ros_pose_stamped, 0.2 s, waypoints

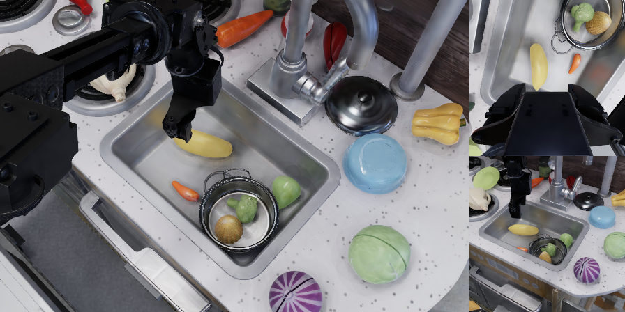R 329 135 48, -2 -1 -100, -92 -40 3, 49. Camera 138 -114 550, 33 31 -89, 68 -73 0
pose: {position: {x: 0.3290, y: 0.1354, z: 0.0485}, orientation: {x: 0.837, y: -0.547, z: -0.006, w: 0.012}}
gripper: {position: 0.0493}

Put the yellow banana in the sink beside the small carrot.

pose: {position: {x: 0.3273, y: 0.1360, z: 0.0867}, orientation: {x: 0.839, y: -0.544, z: 0.003, w: 0.005}}
gripper: {position: 0.0500}
